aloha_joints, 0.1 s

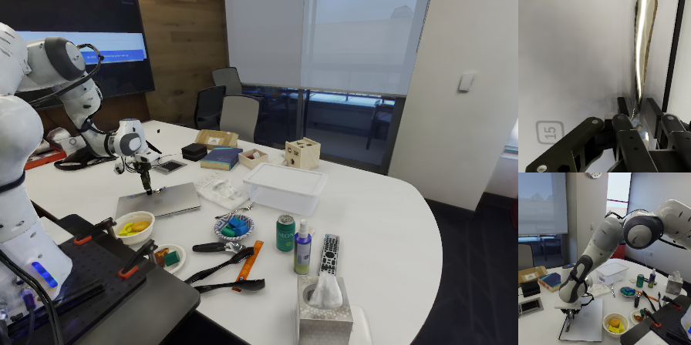R joints 47 63 -12 -93 20 153 58, 526 368 34, 0 -1 -100, 59 81 -1, 24. Camera -61 -624 649, 75 48 -46, 52 -85 -2
[0.816, 1.091, -0.201, -1.618, 0.354, 2.676, 1.012, 0.26]

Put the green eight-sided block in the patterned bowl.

[0.828, 1.019, -0.213, -1.680, 0.355, 2.667, 1.009, 0.27]
